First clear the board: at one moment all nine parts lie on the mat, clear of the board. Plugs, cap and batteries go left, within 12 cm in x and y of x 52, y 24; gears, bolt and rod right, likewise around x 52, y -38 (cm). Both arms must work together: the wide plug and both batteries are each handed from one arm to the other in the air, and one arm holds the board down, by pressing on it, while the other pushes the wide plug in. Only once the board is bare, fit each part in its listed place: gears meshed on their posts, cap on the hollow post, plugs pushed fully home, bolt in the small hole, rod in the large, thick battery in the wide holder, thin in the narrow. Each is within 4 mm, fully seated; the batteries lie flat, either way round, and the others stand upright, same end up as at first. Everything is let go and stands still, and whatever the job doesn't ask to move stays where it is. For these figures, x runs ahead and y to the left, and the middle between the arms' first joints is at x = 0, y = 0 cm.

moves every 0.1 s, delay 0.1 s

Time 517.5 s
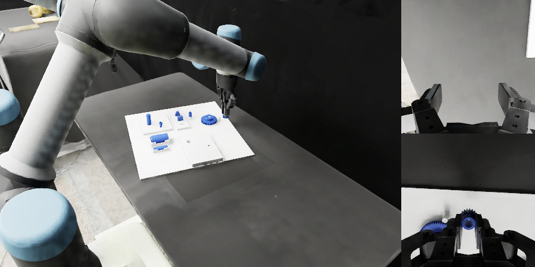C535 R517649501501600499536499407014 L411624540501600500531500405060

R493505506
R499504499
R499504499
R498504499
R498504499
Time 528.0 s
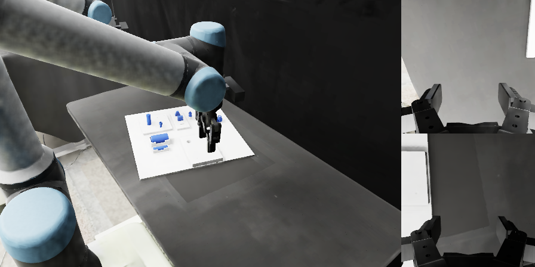C535 R503625415500600499532500405060 L411624540501600500531500405060

done
